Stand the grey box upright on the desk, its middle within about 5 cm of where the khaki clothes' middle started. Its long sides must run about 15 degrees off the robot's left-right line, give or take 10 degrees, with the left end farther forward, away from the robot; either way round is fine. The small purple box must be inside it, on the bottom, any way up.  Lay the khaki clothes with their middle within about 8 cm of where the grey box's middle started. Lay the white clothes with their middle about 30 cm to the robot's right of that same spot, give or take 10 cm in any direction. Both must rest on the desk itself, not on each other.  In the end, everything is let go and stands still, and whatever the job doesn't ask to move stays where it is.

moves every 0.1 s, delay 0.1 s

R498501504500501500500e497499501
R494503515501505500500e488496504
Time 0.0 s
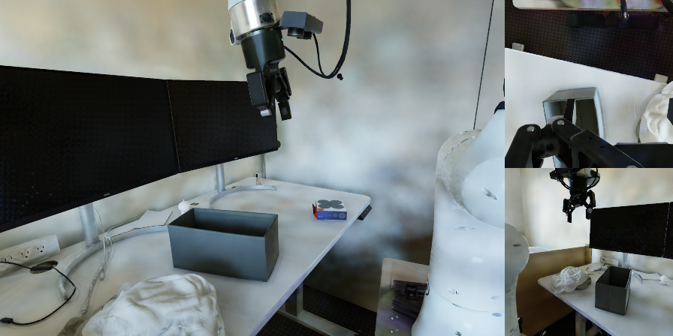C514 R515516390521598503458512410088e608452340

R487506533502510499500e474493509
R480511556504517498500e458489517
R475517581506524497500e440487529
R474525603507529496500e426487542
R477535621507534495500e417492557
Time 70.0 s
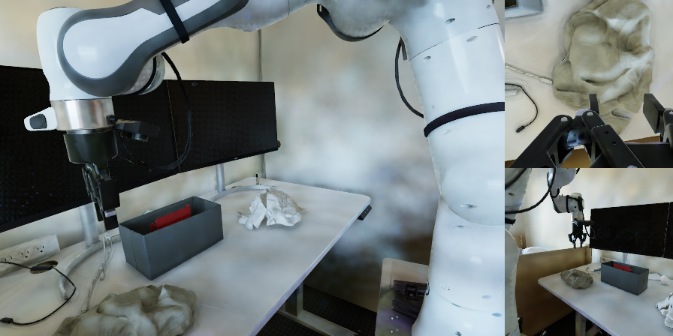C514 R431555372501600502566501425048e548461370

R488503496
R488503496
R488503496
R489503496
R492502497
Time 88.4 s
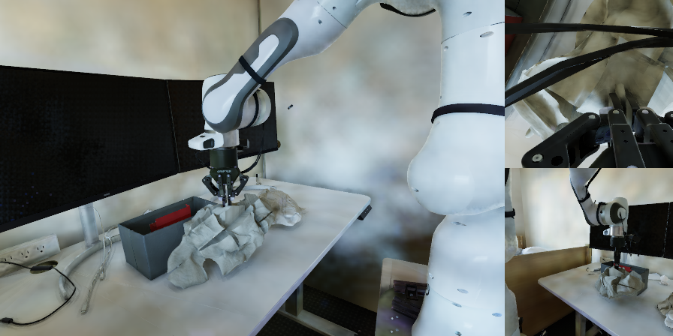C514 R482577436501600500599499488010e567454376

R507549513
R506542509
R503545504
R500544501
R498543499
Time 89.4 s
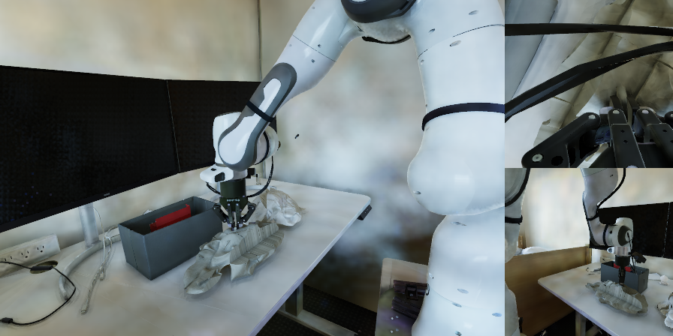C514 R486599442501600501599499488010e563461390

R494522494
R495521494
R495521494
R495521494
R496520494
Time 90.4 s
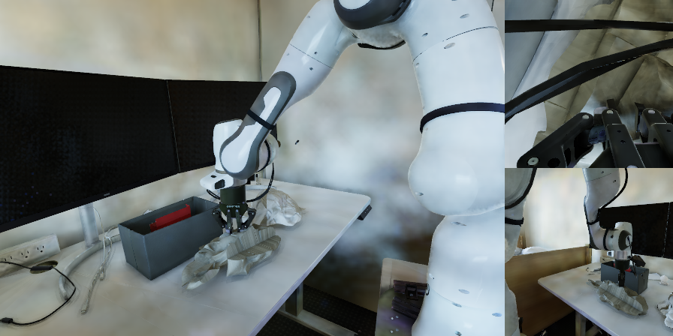C514 R485603442500600502599500488028e561463391

R497516493498500500511
R499516493
R500516494
R500516494
R500516494
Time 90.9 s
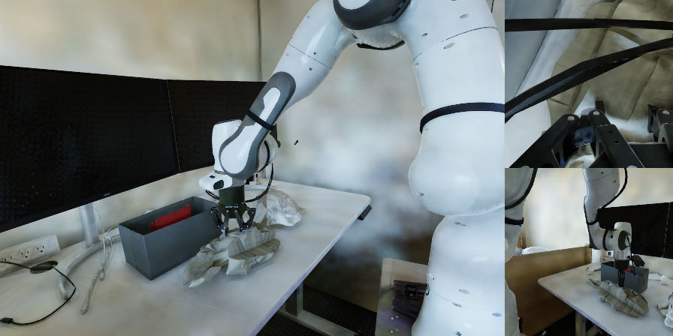C514 R485603442500600502599500488039e561463391

R500516494
R500516494
R500516494
R500516494
R500516494
R500516494
R500516494
R500516494
R500516494
R500516494
R500516494
R500516494
R500506494
R500496494
R500475494
R501455493
R502434493
R503421493
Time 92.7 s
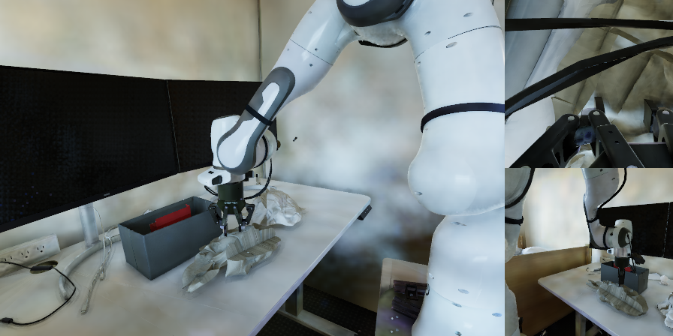C514 R484595442500600501599500486039e563461388

R497421496499502500500
R491427497499505500500
R479443502498512500500
R468457506497518500500
R459468510496523500500
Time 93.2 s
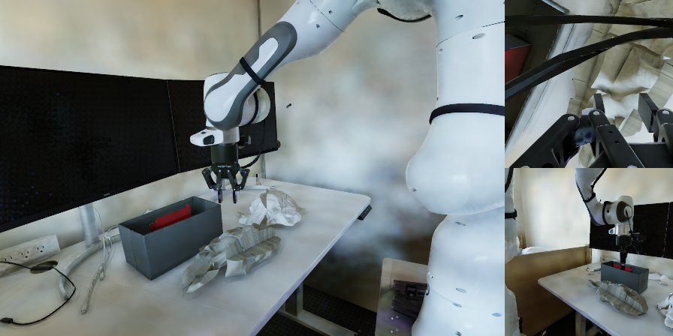C514 R479569445500600504597501477039e566455379

R453474512496525500500
R450478515496525500500
R450480519496525500500
R457485518496521500500
R464489516496517499500
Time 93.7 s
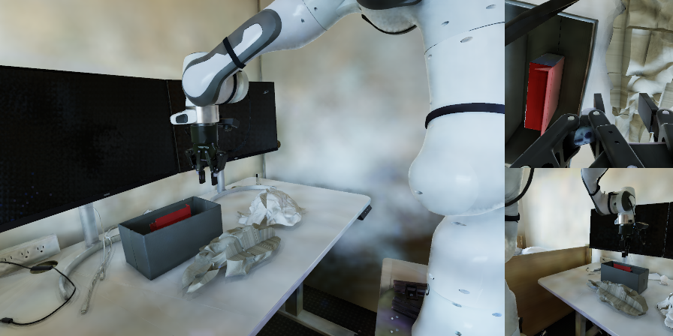C514 R463557450499600502585502447039e562459384

R476496510497511499500
R485500506497506499500
R492503502498503499500
R496502501
R497502500
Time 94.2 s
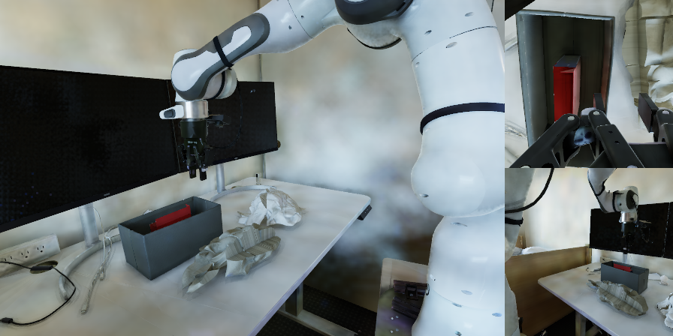C514 R459556452499600501581502441039e558463389

R497501499
R497501499
R498502499
hold
hold
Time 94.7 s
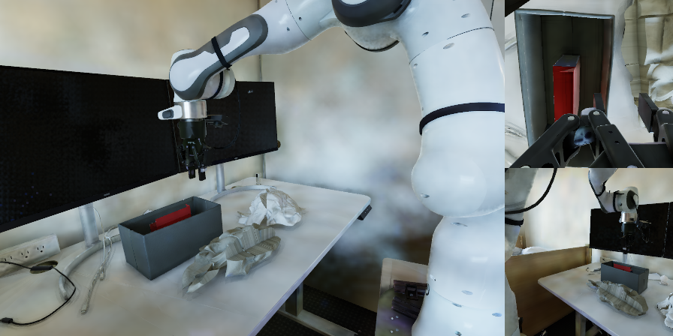C514 R458557452500600500580500440039e557464390

hold
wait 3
R496508494
R492517489
R487529482
R483539478
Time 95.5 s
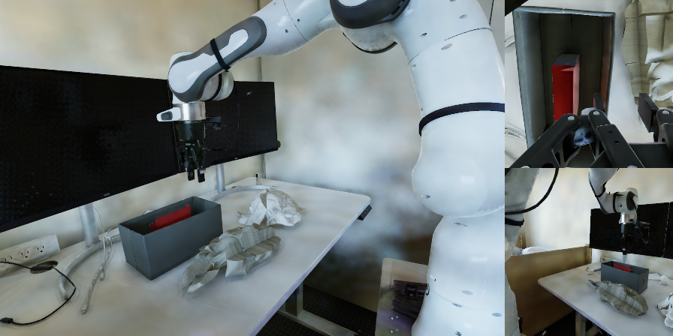C514 R456560449501600499580499440039e556465391

R481545476500501501500
R486535483
R488535485
R489535488
R491533489
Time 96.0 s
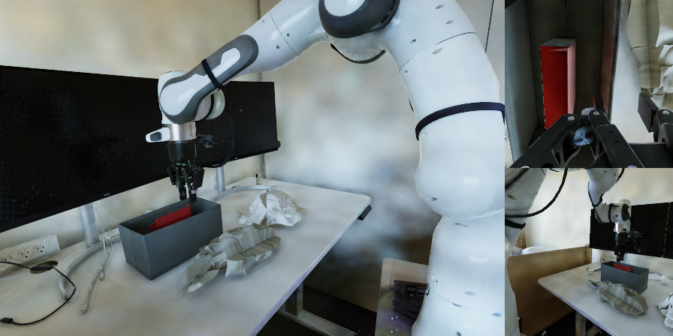C514 R451572443502600498580497440039e552469393

R493535491
R496533494
R498530498
R499524500
R500520501
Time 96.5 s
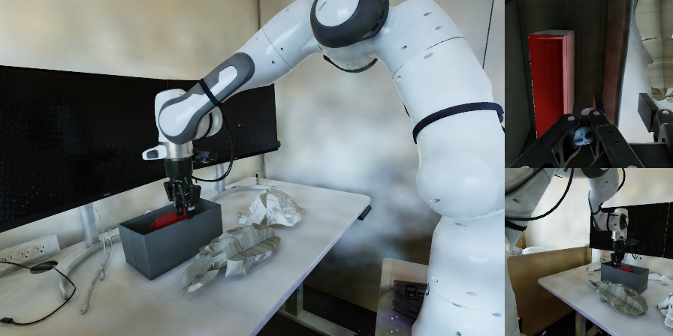C514 R449583440502600498580497440039e549472395

R500516501
R501514500
R501513500
R501513500
R501514500
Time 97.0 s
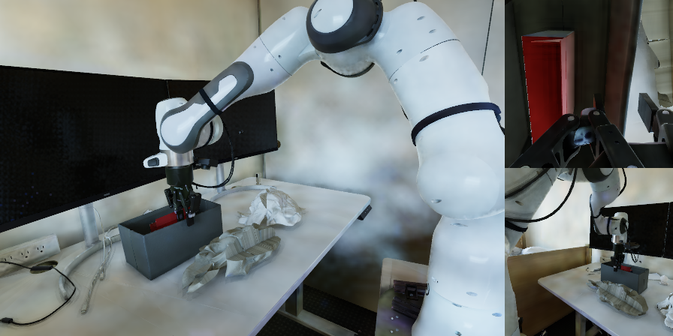C514 R449588441502600498580497440039e548474397

R501513500
R501510500502501502460
R501507500502501502460
R501504500502501502463
R501503500502500502473
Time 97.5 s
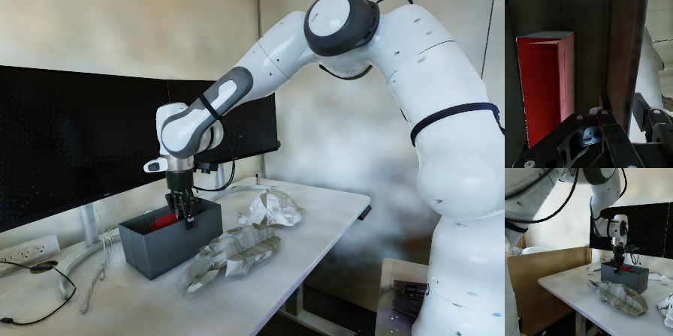C514 R449590441502600498579498439013e547475397

R502503500502500502483
R503502500502500501492
R505502499501500500493
R505502499501500500493
R505502499
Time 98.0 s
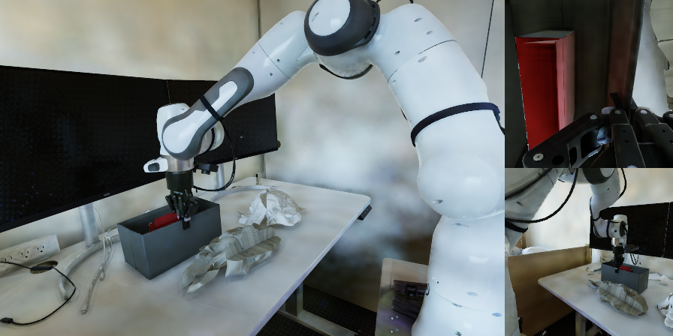C514 R448590441499600500579500439007e547474397

R505502498
R505502499
R505502499
R505502499
R504502499
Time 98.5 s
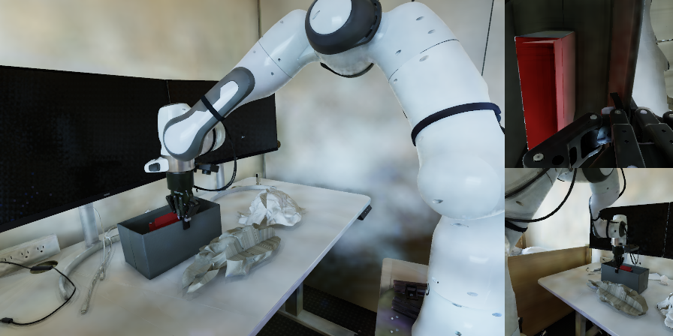C514 R449590441499600501579501439007e548473396

R504502499
R503502499
R503502499
R503502499
R503502499
R503502499
R503490499
R503479499
R503456497
R502434496
R499415495
R497427494
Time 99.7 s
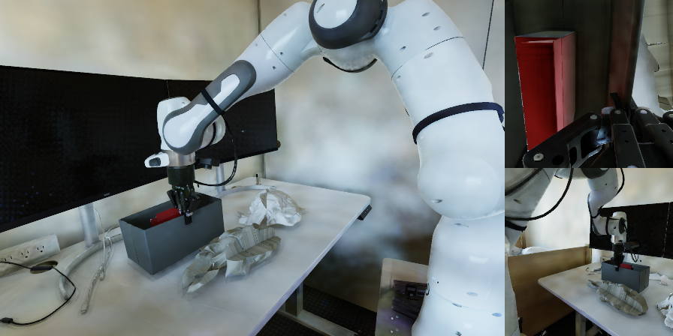C514 R450581441501600502579500439007e550470393

R496425493497499501493
R496437493496498501493
R495443493495498501493
R494458495496498502493
R493471496496497502493
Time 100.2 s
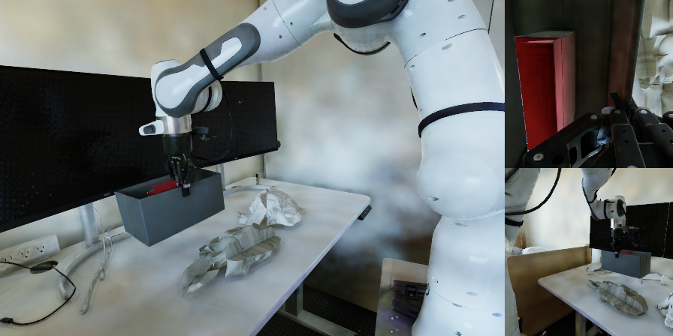C514 R451562440502600504578501437007e554464388

R493481496495497502493
R493485496495497502493
R493485496495497502493
R492485496495497502493
R493487498496498502493
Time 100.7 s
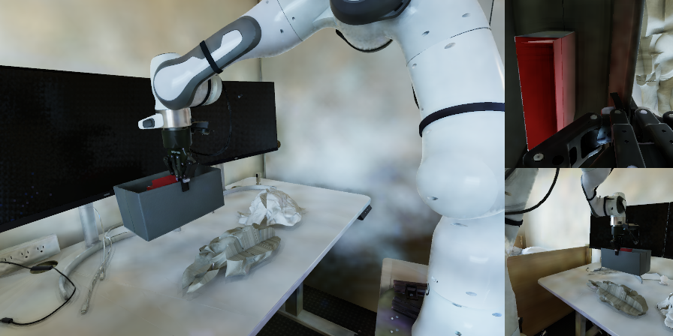C514 R451559439502600502578500438007e554464387

R494491499497498501493
R496497500
R497501500
R497504500
R498504500
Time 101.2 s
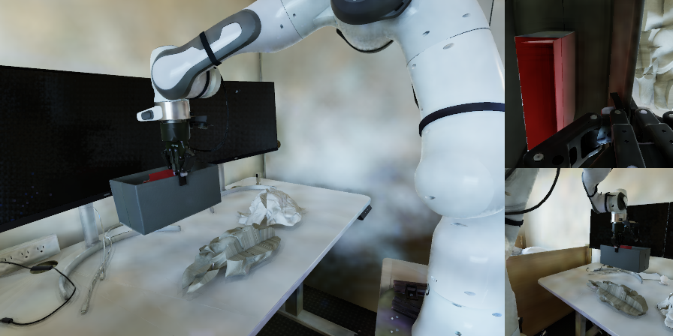C514 R449556439500600500580499440007e555464387

R499503500
hold
hold
R500498500
hold
hold
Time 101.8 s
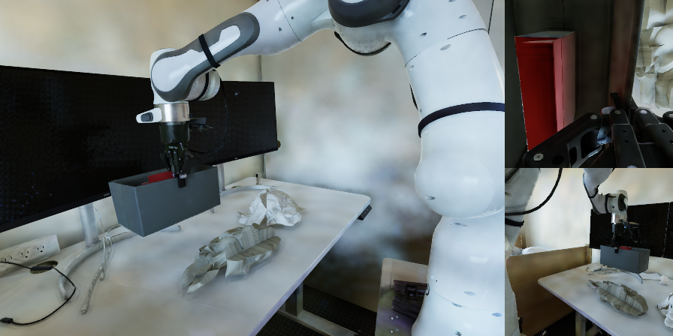C514 R449557439500600499580499440007e554464388

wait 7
R502499501
R502499501
R501499491
R500499481
R498500467501502500493
R498500455
R498501449
R498501447501503501493
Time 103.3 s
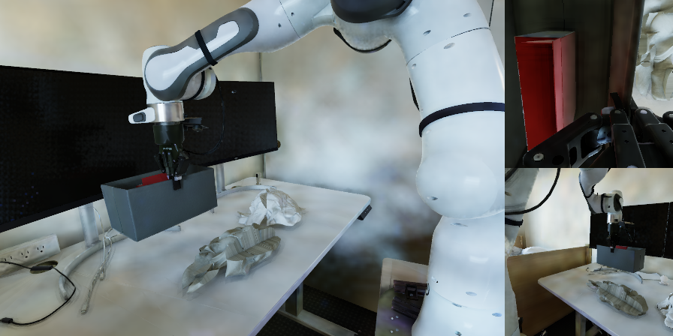C514 R447557429502600499580498440007e554463385

R498501447501503502493
R498502448500503502493
R500502461500503502493
R499502461500504502493
R498502460500504503493
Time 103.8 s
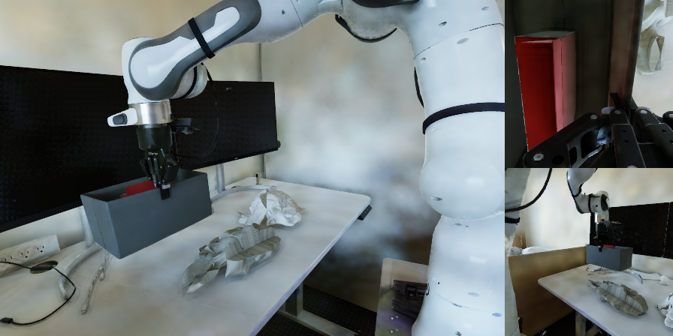C514 R445557410503600501579498439007e555460378

R497502454499504503493
R498502461499503503493
R498501459499503502493
R497501458500503502493
R496502454500504502493
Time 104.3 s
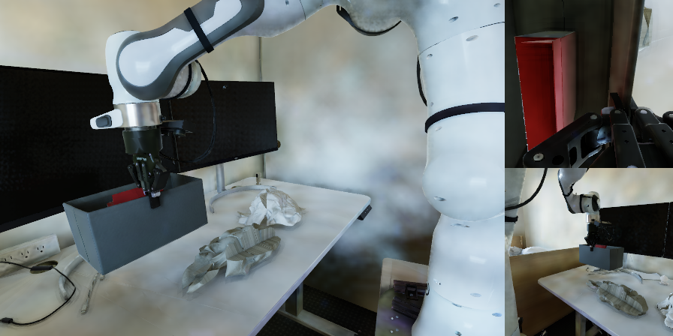C514 R443557397502600500579498438007e555458374

R497502462500503503493
R497502460499503503493
R497501459499503503493
R496501455499504502493
R496501462499504502493
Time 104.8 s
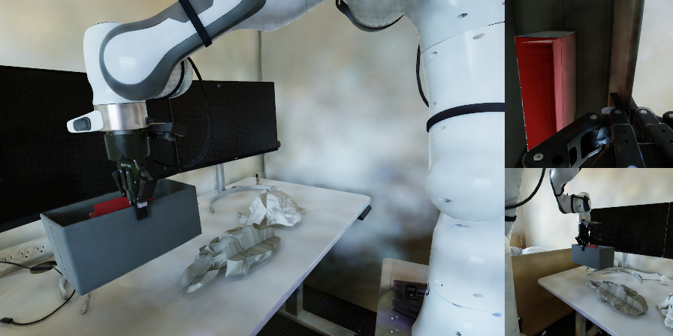C514 R441557382502600500578498438007e555457370

R496505461500503502493
R496508460500503502493
R496511456500503502493
R496510465500503502493
R495520470500503502493
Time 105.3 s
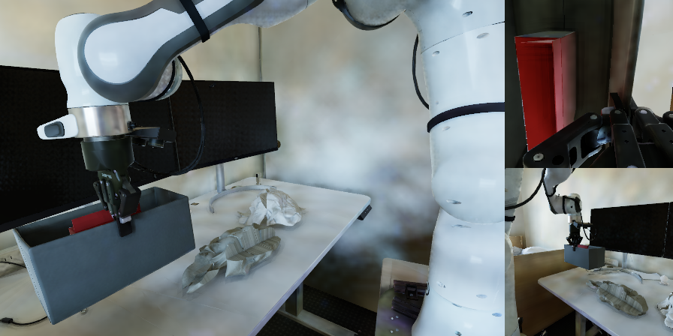C514 R440558365502600500577498436007e553458367

R494530475500503503493
R493540475500502502493
R493537479
R492540478
R491541478499502502493
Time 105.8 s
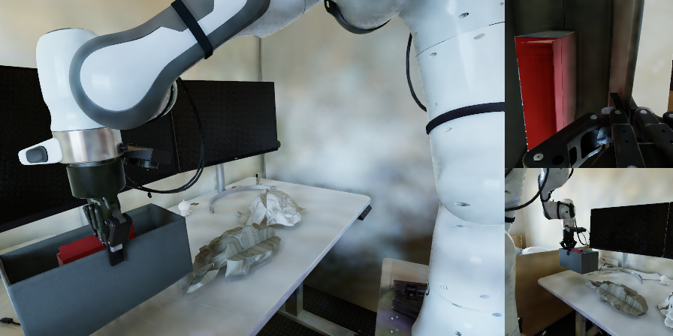C514 R440567357502600501576499436007e550459367

R491543478499502502493
R493536483499502502493
R493534486
R493531490500502502493
R493527493500502502493
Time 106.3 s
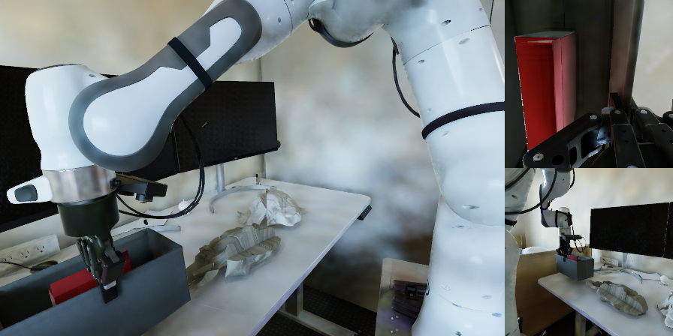C514 R439579351502600500576498435007e545463369

R494525495
R495523497
R496521499
R496517499
R496515499
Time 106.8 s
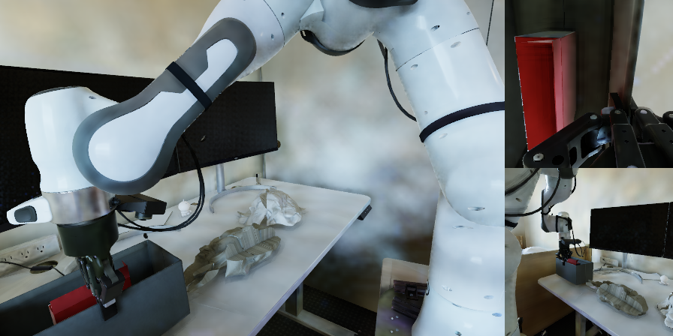C514 R439585350502600500576498435007e541465371

R496515499
R497515500
R497516500
R497516500
R497513499
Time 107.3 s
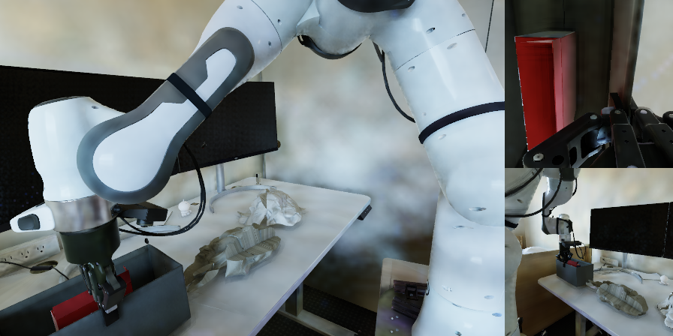C514 R438588351502600500576498435007e540466371

R497510498
R497508498
R498508498
R498508498
R500506499
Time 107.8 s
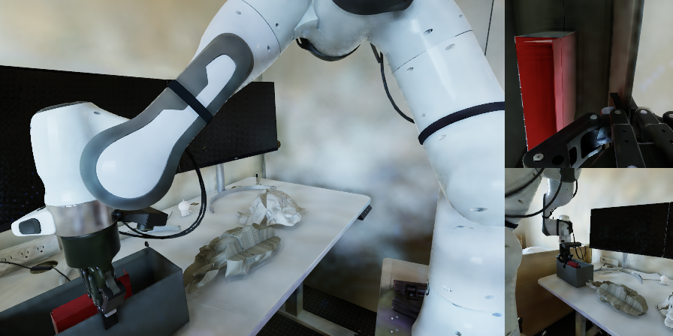C514 R438590350501600500575500434007e539467372

R500504499
R501504500
R501503500
R501503500
R501503500
R501503500
R501503500499500500532
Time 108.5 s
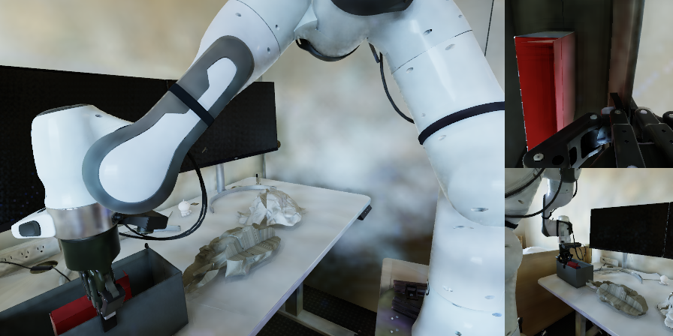C514 R437590350500600500575500434007e539467372

R501503500499500500533
R501502500500500500532
R499498500500500500522
R498494500500499501513
R498492500
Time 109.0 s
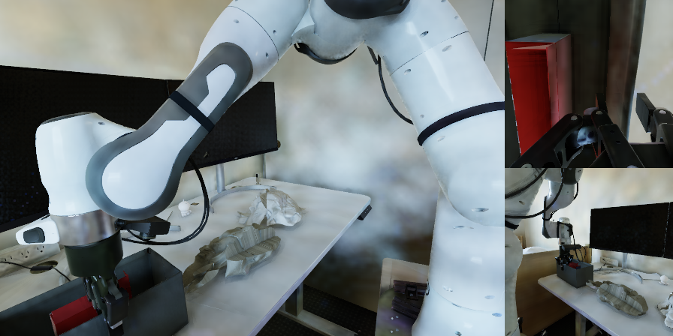C514 R438593350501600499575499434040e538468372

R498492500
R499492501
R500493501
R501494500
R502497500
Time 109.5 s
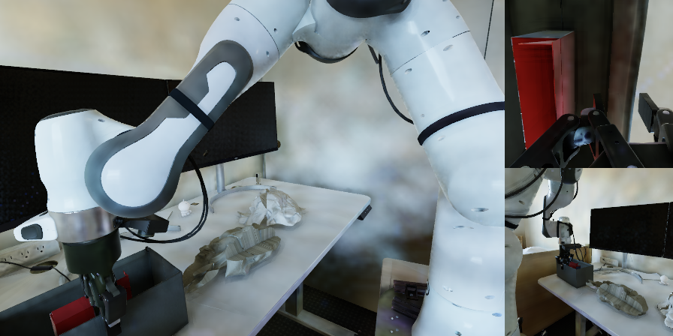C514 R437591350499600500575500434040e539468372

R503499500
R503501501
R504491501
R504480501
R503459500
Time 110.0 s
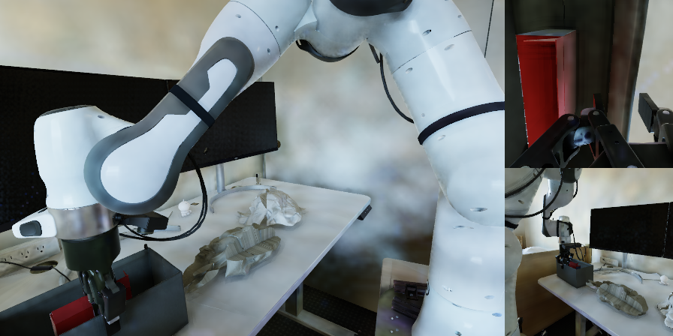C514 R437588350500600500576500435040e542465371

R503442500
R509430507
R515426515
R522429522
R526434527
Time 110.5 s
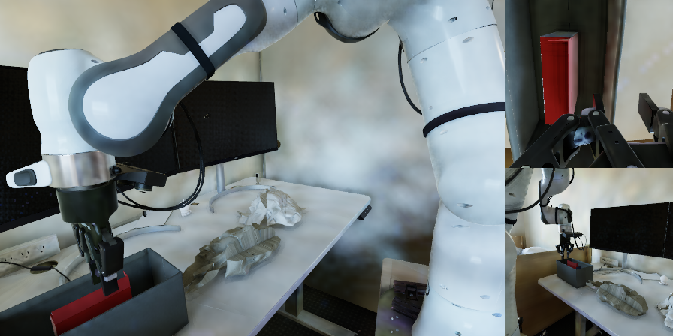C514 R440564354500600499576500435040e552459366

R525447524
R523459520
R517477511
R511490504
R506498499
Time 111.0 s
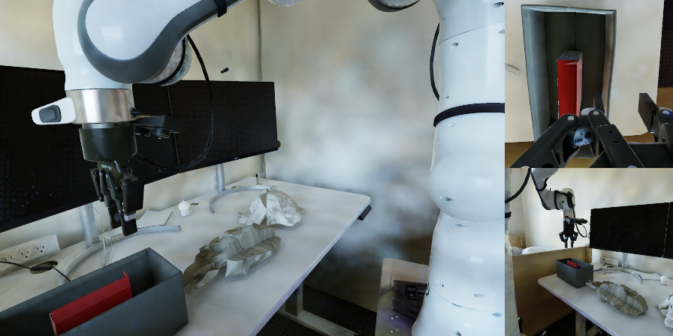C514 R446551361500600501576500435040e561453360

R504501498
R501501498
R500499500
R499498500
R498498500
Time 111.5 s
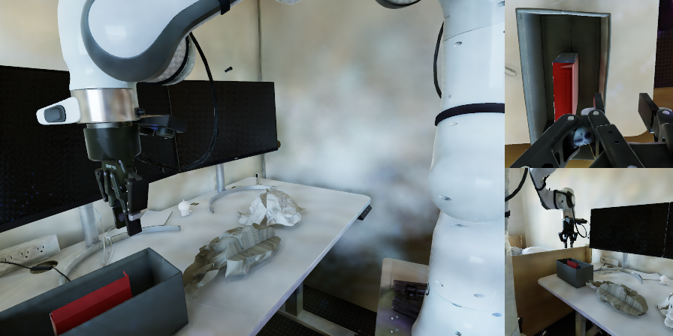C514 R447552361501600499575499434040e562453359

R498499500
R499499499
hold
hold
hold
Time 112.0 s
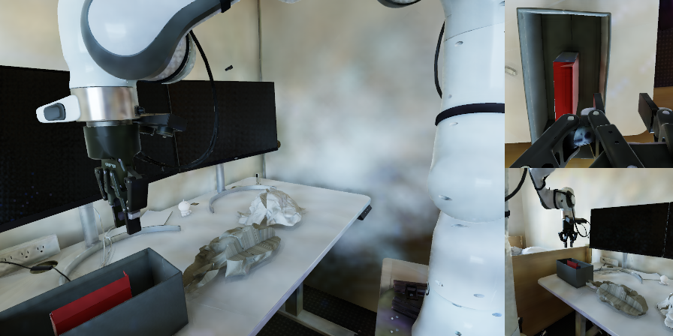C514 R447551360500600499576499434040e562453359

hold
hold
hold
hold
hold
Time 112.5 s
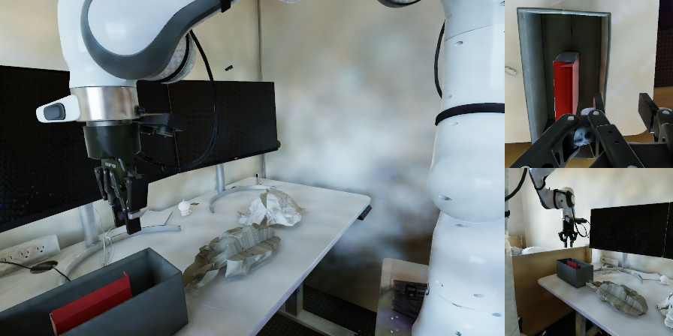C514 R447551360500600500576500434040e562453359

hold
hold
hold
hold
hold
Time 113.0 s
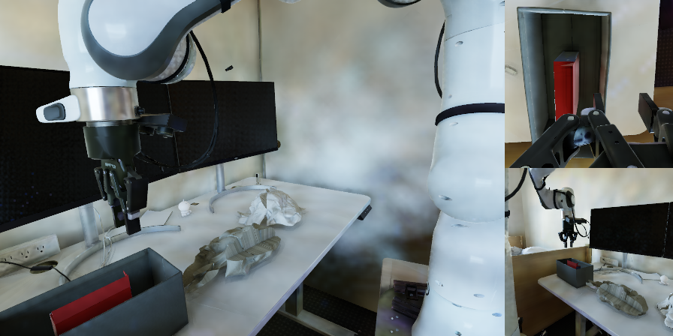C514 R447551360500600499576500434040e562453359

done
